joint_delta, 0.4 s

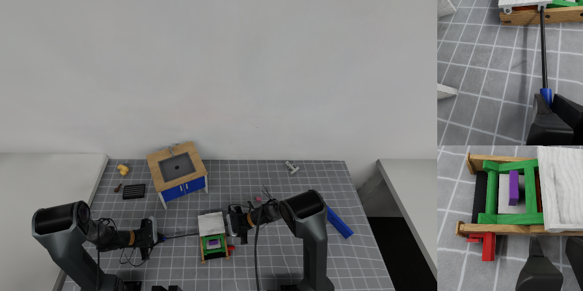R joints 22 118 -41 -89 -36 16, 241 -65 26, -4 62 -79, 99 15 7, 34. L joints 13 108 -13 83 -39 10, 197 200 41, 22 -59 -78, -97 -16 -16, 13. Camera -78 -27 965, 63 1 -78, 1 -100 0

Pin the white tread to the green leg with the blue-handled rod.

R500500500500500500499 L454498500454499499487
